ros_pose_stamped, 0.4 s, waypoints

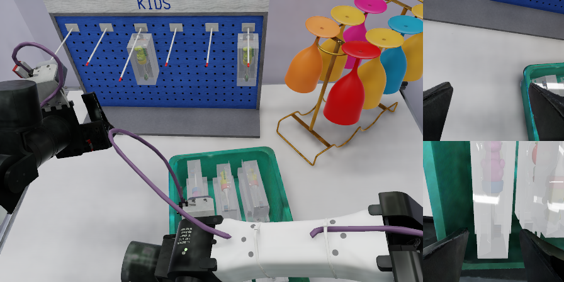R 94 44 107, 48 2 -88, 9 -100 3, 58. L 310 264 274, 88 -9 -46, 0 -98 20, 90. Camera -122 -4 751, 65 5 -76, 2 -100 -4
right_pose: {position: {x: 0.0939, y: 0.0441, z: 0.1073}, orientation: {x: 0.967, y: 0.048, z: 0.249, w: 0.002}}
right_gripper: {position: 0.0583}
left_pose: {position: {x: 0.3104, y: 0.2639, z: 0.2744}, orientation: {x: 0.852, y: 0.054, z: 0.514, w: 0.085}}
left_gripper: {position: 0.0902}

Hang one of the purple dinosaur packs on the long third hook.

right_pose: {position: {x: 0.0938, y: 0.0441, z: 0.1041}, orientation: {x: 0.966, y: 0.048, z: 0.254, w: -0.001}}
right_gripper: {position: 0.0581}
left_pose: {position: {x: 0.3105, y: 0.2638, z: 0.2745}, orientation: {x: 0.852, y: 0.053, z: 0.514, w: 0.086}}
